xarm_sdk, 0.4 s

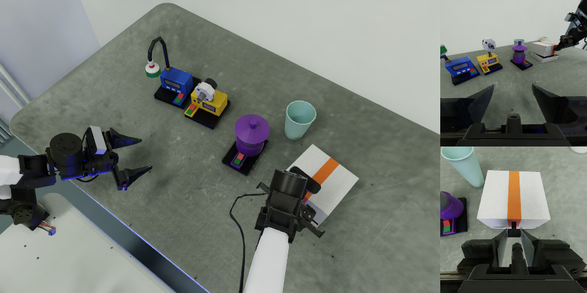R 396 -236 93, 58 -8 -81, -14 -99 0, 26. L 275 146 110, 82 -46 -35, -49 -87 0, 83. Camera 80 -241 821, 40 29 -87, 59 -81 0
right.set_servo_cartesian([395.8, -235.7, 93.3, 180.0, -35.6, -8.1])
right.set_gripper_position(250)
left.set_servo_cartesian([274.7, 145.9, 109.6, 179.5, -69.4, -29.0])
left.set_gripper_position(799)

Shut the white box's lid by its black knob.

right.set_servo_cartesian([389.5, -234.3, 72.5, 180.4, -34.7, -8.9])
right.set_gripper_position(142)
left.set_servo_cartesian([274.7, 145.7, 109.6, 179.5, -69.4, -28.9])
left.set_gripper_position(808)
